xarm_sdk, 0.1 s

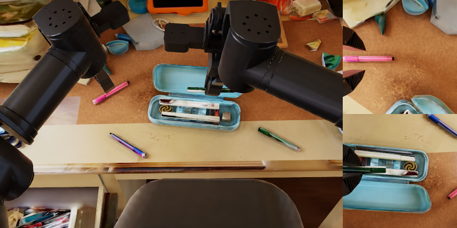R 550 -39 103, 8 16 -98, 100 -4 8, 11. L 608 218 56, 9 -15 -98, -82 -58 1, 32. Camera -8 7 860, 54 5 -84, 1 -100 -5
right.set_servo_cartesian([549.9, -39.1, 102.9, 175.4, -9.6, 88.4])
right.set_gripper_position(96)
left.set_servo_cartesian([608.0, 218.5, 55.5, 179.3, -10.1, -54.6])
left.set_gripper_position(288)

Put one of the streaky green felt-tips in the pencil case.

right.set_servo_cartesian([543.4, 3.3, 98.8, 174.9, -10.1, 82.9])
right.set_gripper_position(46)
left.set_servo_cartesian([609.0, 221.8, 57.7, 179.7, -9.8, -54.6])
left.set_gripper_position(295)
